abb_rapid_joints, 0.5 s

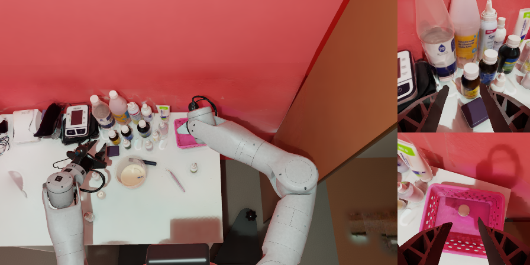R joints -7 -66 -8 -79 130 39 -51, 560 -39 133, 39 9 -91, 28 -96 2, 38. L joints 96 -68 -108 -99 -3 35 -39, 501 321 110, 81 -26 -52, -31 -95 0, 44. Camera 45 -37 1310, 38 -1 -92, -2 -100 1
T_ROB_R: MoveAbsJ [-6.9,-65.5,-8.0,-78.5,130.5,39.3,-51.1], vmax, fine, tool0;
T_ROB_R: g_MoveTo 38.4;
T_ROB_L: MoveAbsJ [95.8,-68.5,-108.0,-99.0,-3.3,35.3,-38.8], vmax, fine, tool0;
T_ROB_L: g_MoveTo 43.9;

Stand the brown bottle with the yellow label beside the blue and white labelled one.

T_ROB_R: MoveAbsJ [-6.7,-65.5,-7.9,-78.6,130.7,39.3,-51.2], vmax, fine, tool0;
T_ROB_R: g_MoveTo 38.6;
T_ROB_L: MoveAbsJ [92.6,-70.9,-105.9,-97.8,-0.6,36.4,-38.1], vmax, fine, tool0;
T_ROB_L: g_MoveTo 43.5;
